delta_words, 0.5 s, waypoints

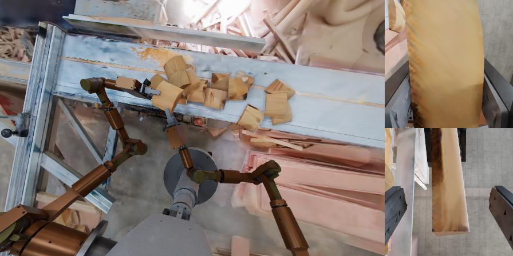R -147 560 77, -34 -5 94, -2 -100 -6, 51. L -195 559 159, 97 -5 -23, -4 -100 3, 28. Base. Head 12 46. Camera 762, -8 100 2, 100 8 0

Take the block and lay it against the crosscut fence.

R right 2 up 12 near 10 tipaway 0 open 17 L left 6 up 22 away 2 tipaway 0 close 8 B500500500 E500500
